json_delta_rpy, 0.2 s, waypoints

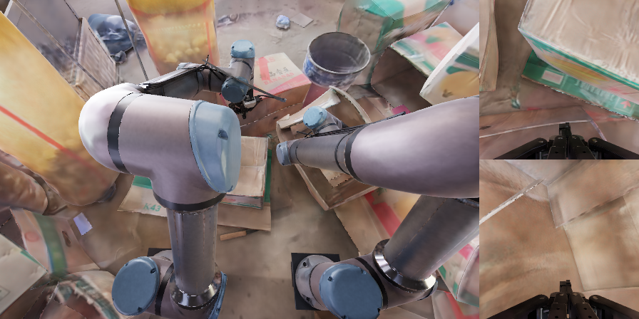R 535 -456 210, 14 -74 -65, 2 66 -75, 1. L 633 9 233, -4 -1 -100, -31 95 0, 1. Camera 82 0 945, 42 3 -91, 3 -100 -1

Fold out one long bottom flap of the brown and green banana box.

{"right": {"position": {"x": 1.8, "y": -5.3, "z": 1.9}, "grip": 0.46}, "left": {"position": {"x": -2.7, "y": -0.6, "z": 3.7}, "grip": 0.00}}
